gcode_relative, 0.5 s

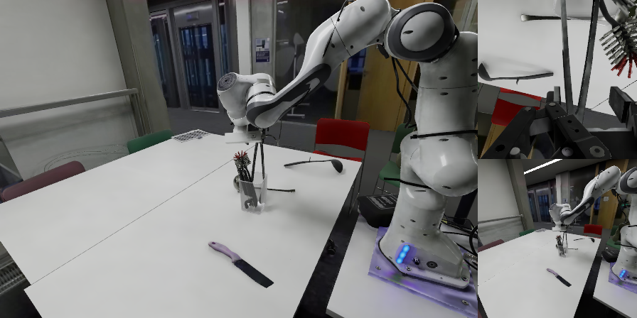R 583 -29 318, 11 -62 -78, 94 32 -12, 56. Camera 90 750 657, 54 -73 -41, -81 -58 -5

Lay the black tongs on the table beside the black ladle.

G91 G1 X2.7 Y-13.9 Z-1.9 A-1.5 B-1.5 C-1.8 S55.3
